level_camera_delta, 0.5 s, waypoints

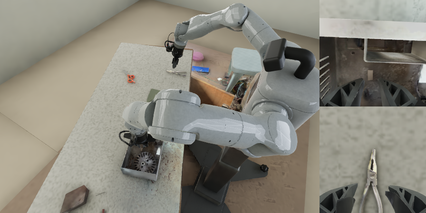R 107 784 1008, -16 99 3, 21 1 98, 43. L -91 818 404, 0 100 0, 99 0 -15, 18. Camera 853, 0 78 63, 100 0 0

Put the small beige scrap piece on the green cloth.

R500500500500500500501 L500521500500499500501
